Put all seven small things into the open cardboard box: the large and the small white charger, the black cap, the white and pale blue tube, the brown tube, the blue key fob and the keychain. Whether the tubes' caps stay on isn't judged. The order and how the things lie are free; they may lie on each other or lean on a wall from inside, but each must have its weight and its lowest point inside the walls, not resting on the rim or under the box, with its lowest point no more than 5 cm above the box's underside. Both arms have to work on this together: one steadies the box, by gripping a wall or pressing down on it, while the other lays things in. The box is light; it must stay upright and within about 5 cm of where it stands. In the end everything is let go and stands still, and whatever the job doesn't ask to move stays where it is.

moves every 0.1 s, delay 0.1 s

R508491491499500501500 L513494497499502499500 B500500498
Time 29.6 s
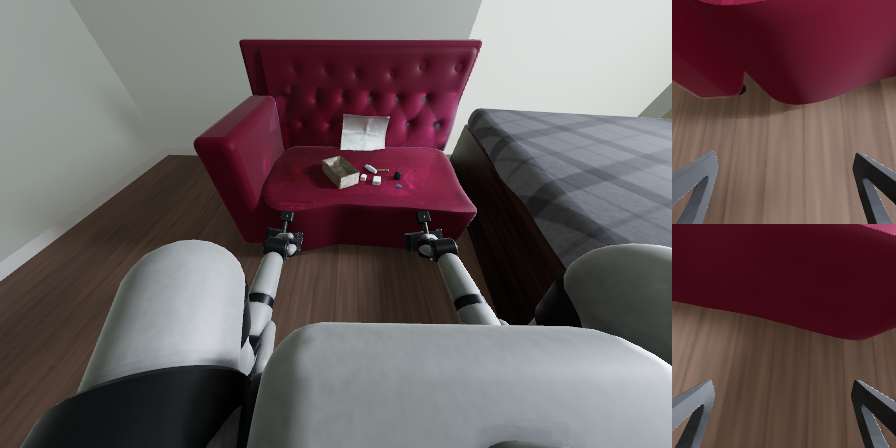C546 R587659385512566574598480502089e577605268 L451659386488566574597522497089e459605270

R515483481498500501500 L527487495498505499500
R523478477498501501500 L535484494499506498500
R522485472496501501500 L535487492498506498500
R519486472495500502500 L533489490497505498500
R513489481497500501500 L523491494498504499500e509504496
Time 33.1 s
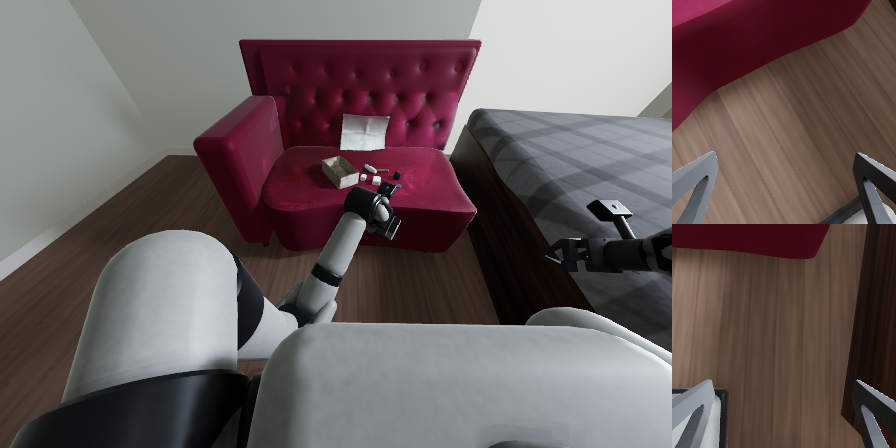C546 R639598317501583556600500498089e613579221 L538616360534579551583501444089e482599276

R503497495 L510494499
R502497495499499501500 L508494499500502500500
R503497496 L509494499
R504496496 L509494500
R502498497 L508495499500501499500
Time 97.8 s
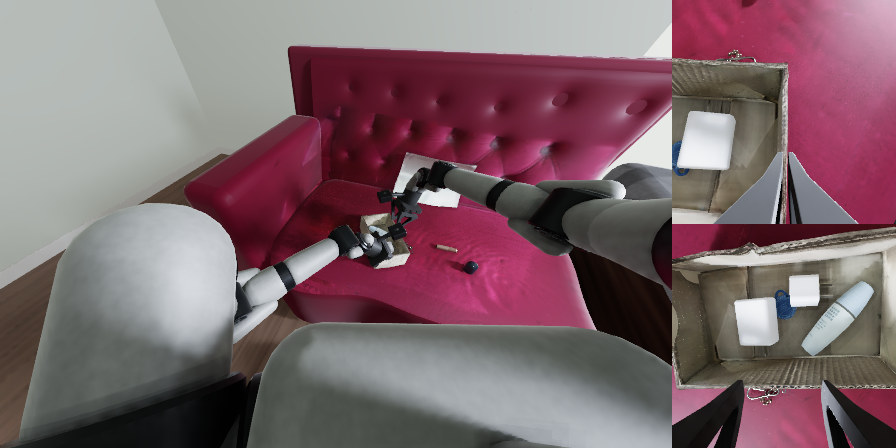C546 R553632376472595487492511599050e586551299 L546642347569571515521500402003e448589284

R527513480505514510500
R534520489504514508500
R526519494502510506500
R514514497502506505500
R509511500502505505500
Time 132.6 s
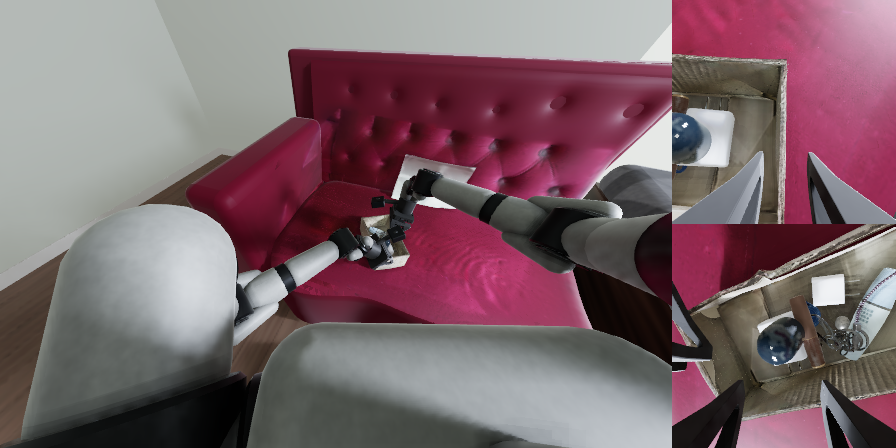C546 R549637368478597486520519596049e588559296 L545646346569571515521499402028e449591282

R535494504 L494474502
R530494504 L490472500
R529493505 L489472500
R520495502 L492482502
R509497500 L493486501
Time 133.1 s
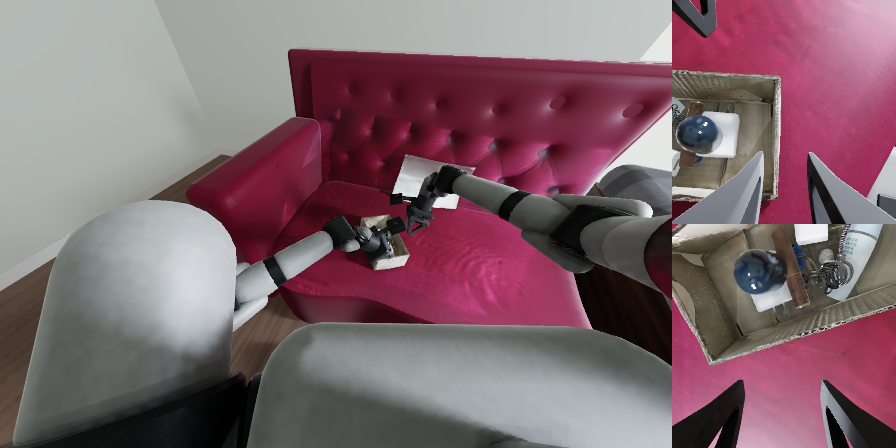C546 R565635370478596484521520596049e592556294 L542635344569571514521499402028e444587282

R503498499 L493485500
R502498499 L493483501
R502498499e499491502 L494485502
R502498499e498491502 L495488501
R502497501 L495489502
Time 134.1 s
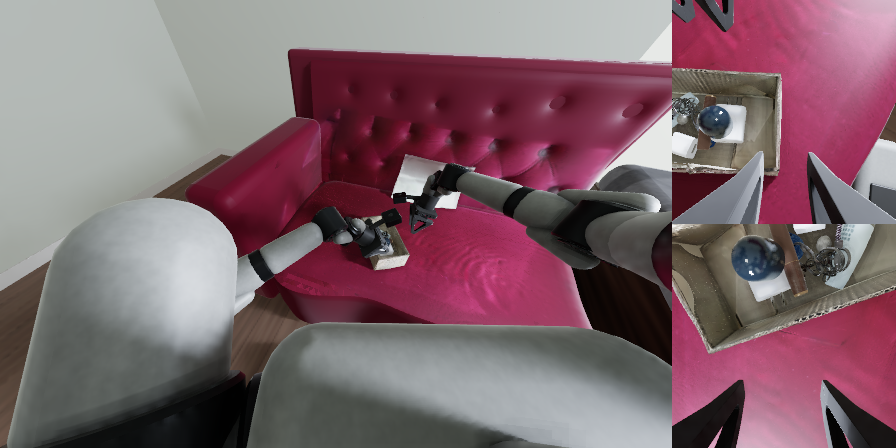C546 R567634370478596484521521595049e592554295 L537627343569571514521499402028e439584282

L500495502
L500495502
L501495502
L501495502
L501496501
L501497500
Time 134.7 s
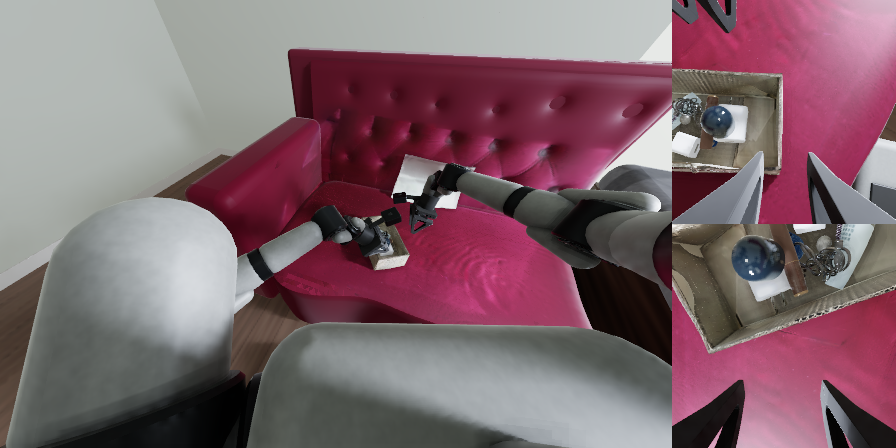C546 R567634370478596484521521595049e592554295 L537626343569571514521499402028e438583282

hold
hold
hold
hold
hold
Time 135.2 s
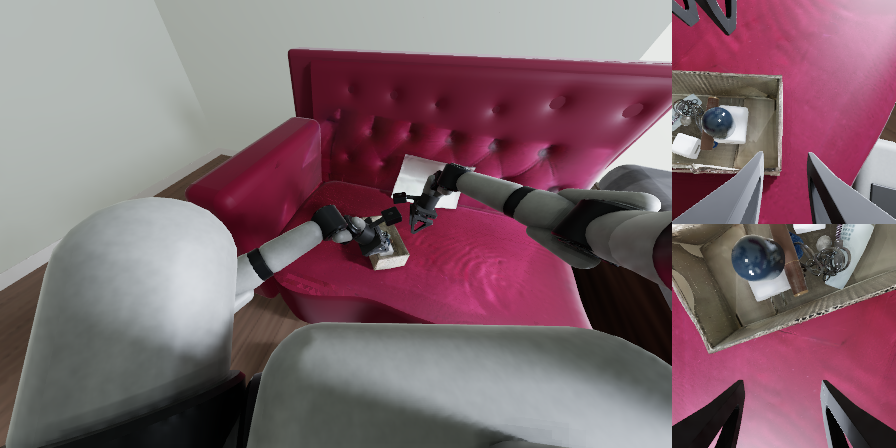C546 R567634370478596484521521595049e592554295 L537626343569571514520499402028e438583282

hold
hold
hold
hold
hold
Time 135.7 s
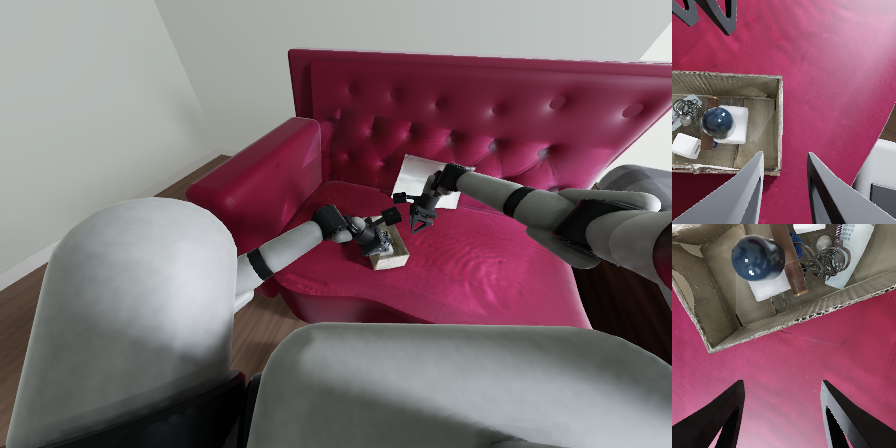C546 R567634370478596484521521595049e592554295 L537625343569571514520499402028e438583282

hold
hold
hold
hold
hold
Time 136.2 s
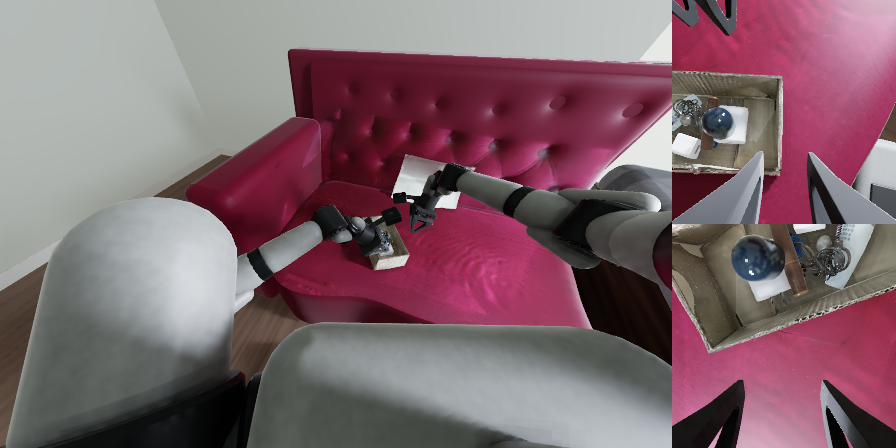C546 R567634370478596484521521595049e592553295 L537625343569571514520499402028e438583282

done
